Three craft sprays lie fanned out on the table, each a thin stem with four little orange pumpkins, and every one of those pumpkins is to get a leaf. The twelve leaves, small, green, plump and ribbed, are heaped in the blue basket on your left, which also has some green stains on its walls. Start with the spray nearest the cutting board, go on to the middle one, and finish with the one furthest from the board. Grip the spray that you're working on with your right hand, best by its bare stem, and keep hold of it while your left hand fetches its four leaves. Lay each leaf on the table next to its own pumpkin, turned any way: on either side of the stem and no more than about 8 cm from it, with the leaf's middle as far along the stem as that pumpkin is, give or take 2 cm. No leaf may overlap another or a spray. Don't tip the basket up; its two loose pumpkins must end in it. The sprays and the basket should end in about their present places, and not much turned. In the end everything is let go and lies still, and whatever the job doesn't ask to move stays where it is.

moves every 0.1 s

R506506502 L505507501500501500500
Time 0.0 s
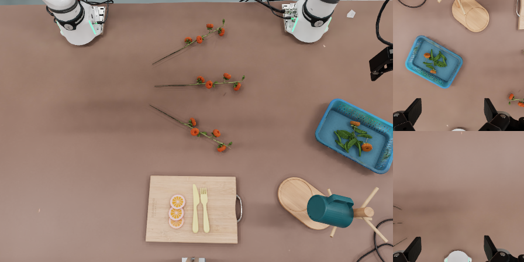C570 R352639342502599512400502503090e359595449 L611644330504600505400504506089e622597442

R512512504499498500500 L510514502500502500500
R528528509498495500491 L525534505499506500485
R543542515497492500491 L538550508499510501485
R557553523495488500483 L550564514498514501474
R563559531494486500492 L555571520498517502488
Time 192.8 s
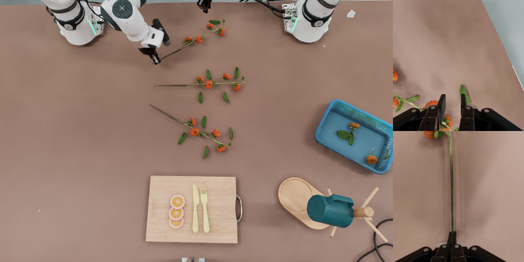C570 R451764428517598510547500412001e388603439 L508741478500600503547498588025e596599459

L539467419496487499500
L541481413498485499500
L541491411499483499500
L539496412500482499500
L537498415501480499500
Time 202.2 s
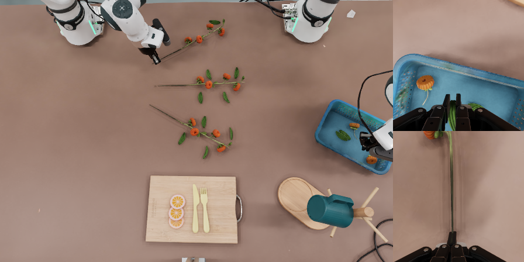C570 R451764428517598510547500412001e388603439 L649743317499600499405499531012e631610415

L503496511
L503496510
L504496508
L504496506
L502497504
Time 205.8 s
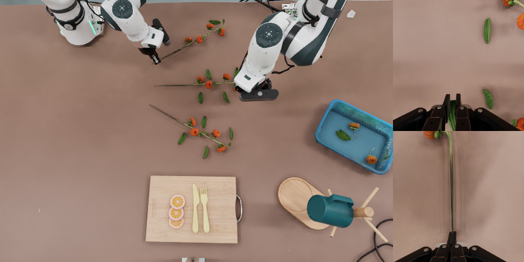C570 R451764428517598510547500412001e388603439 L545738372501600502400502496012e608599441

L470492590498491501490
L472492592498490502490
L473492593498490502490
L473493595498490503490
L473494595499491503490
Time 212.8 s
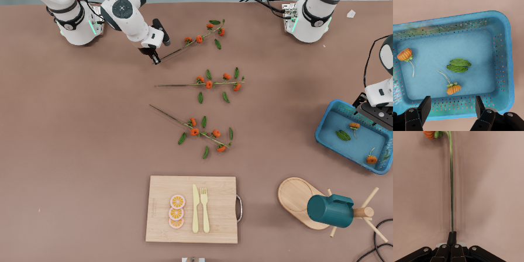C570 R451764428517598510547500412001e388603439 L649735343504600499423503563067e628598437

L496499502501501504500
L496499502501501504500
L496499502501501504500
L496499502501501504500
L497499501501501503500
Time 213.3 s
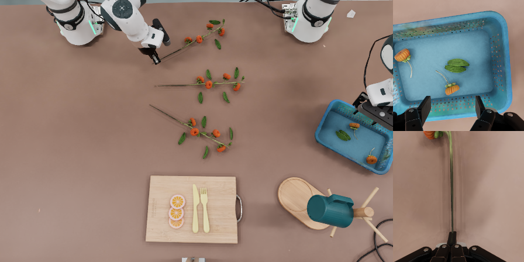C570 R451764428517598510547500412001e388603439 L648735343501600500423501564067e628598437

L497499500
L497499500
L497499500
hold
hold
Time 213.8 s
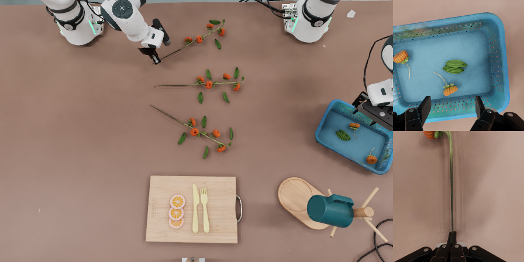C570 R451764428517598510547500412001e388603439 L647735343500600501424500564067e628599437

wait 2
L496506496
L492511491500502500500
L484527481500506500500
L479541472499510500500
L482556473499509499500
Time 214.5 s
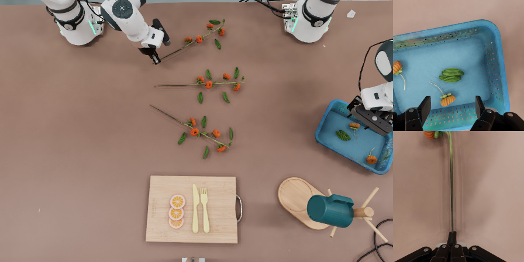C570 R451764428517598510547500412001e388603439 L643740340499600501427499569067e627601432

L487565477499507499500
L495562485500504498500
L501554490
L503540492
L504528493
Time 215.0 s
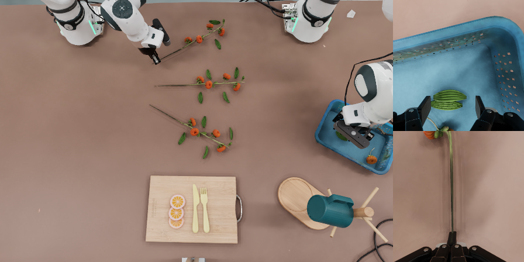C570 R451764428517598510547500412001e388603439 L640761337500600502430498572067e625610415

L503518494
L502512495
L501509495
L501507496
L501505496
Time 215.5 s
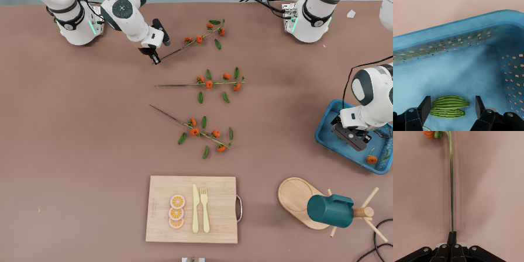C570 R451764428517598510547500412001e388603439 L640765336500600502430498572067e626612412

L501504496
L501502496
L501502496
L501502497
L501502499
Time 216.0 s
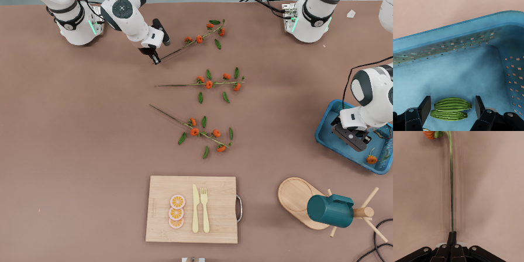C570 R451764428517598510547500412001e388603439 L640766335500600501430500572067e626613411

hold
hold
hold
L500499501500500500460
L500498501500500500460
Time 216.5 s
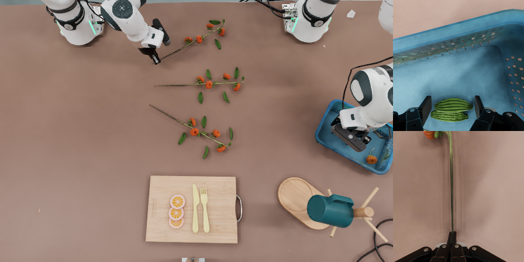C570 R451764428517598510547500412001e388603439 L640766335500600501431500572060e626613411

L500498501500500500460
L500499501500500500460
L500489501500500500460
L500480501500500500460
L500458501
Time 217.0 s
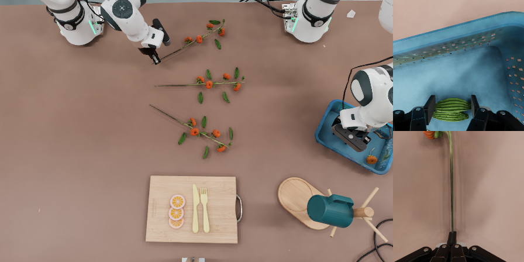C570 R451764428517598510547500412001e388603439 L640765334500600500431500572055e626612412

L500437502
L500431505
L502433507
L503451509
L503468511502500497490
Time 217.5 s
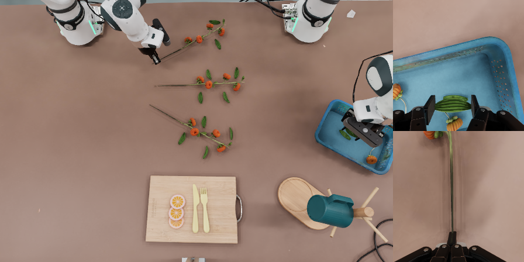C570 R451764428517598510547500412001e388603439 L639745332497600498431499572055e626605423

L503485512502500497490
L503494513502499496490
L504497512503499496490
L504496511502499496490
L504495510502500496490
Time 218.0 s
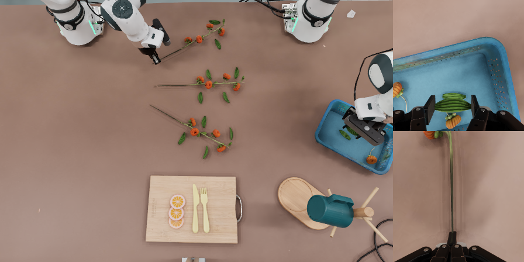C570 R451764428517598510547500412001e388603439 L639744333497600499431499572055e627603425

L504495509502500496490
L503495509502500497490
L502495507
L501496504
L501497502
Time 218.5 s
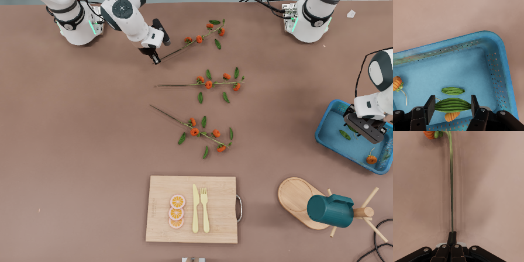C570 R451764428517598510547500412001e388603439 L640742335500600501431500572055e626603427

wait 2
L500502499
L500502499
L500502499
L500502499
L500502499
L500502499
L500502499
L500502499
L493501503
L485501507
L465499517500505500490
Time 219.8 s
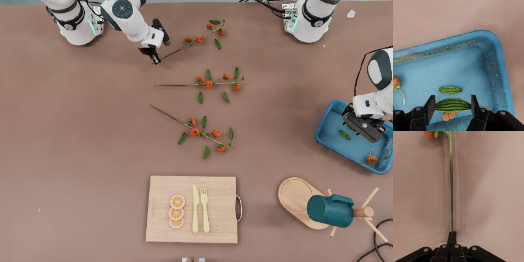C570 R451764428517598510547500412001e388603439 L638743337500600502431499573055e626602428

L448497526499510500490
L433493535498517501490
L426489541497522501490
L427487544497525501490
L430487544497528501490
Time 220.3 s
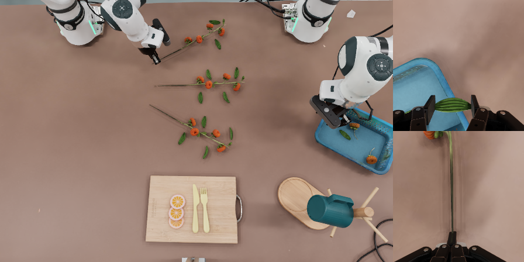C570 R451764428517598510547500412001e388603439 L616743347501600503447498585055e622599435

L434488542498531501490
L436489541498533501490
L438490540498535501490
L439490539497536501490
L441491540497537501490
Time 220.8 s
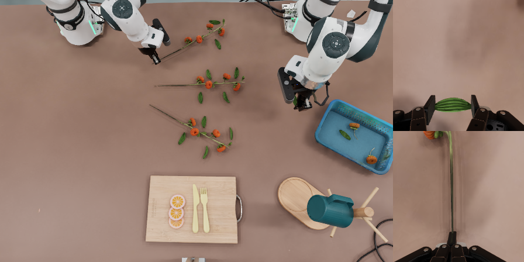C570 R451764428517598510547500412001e388603439 L588741365501600503489498599055e618596446

L443491540497537502490
L444491541498537502490
L445491541498537502490
L445491542499538502490
L445491544499538503490
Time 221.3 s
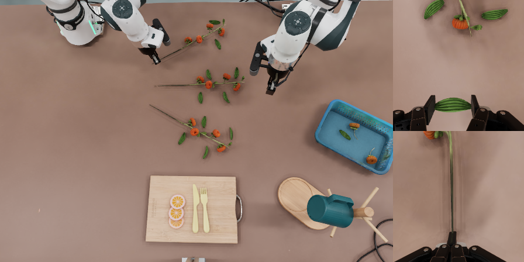C570 R451764428517598510547500412001e388603439 L566740380503600501537498593055e616595452

L445491545500538503490
L446491547500538503490
L447491549501537503490
L447491550501537503490
L448491552502537503490
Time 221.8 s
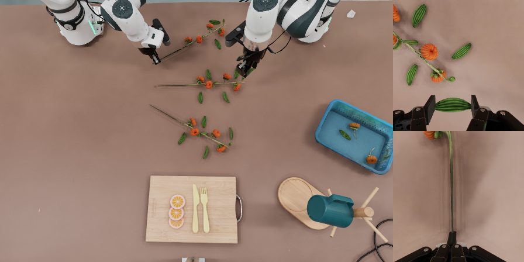C570 R451764428517598510547500412001e388603439 L546739398503600499577499564055e613595456

L447491552502537503490
L446490552502537502490
L446491553502536502490
L445492555503536501490
L445495557503536501490
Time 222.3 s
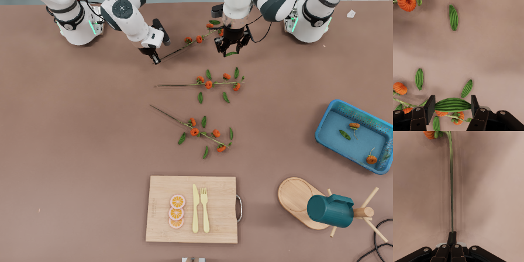C570 R451764428517598510547500412001e388603439 L531737416501600497597499526055e612595459

L445497559504535501490
L444499560504535500490
L444500561504534500490
L443501562504533499490
L442504563503531499490
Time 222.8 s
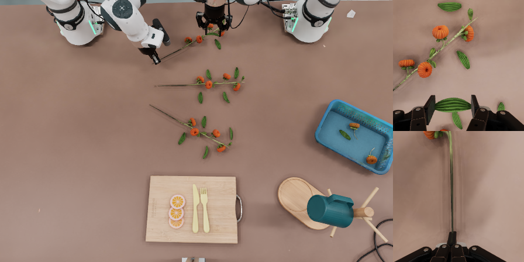C570 R451764428517598510547500412001e388603439 L512735442500600497598500479055e605597459

L441508565503530499490
L444519561503527499490
L448530556504524499490
L458547544504516498490
L464560534504509499490
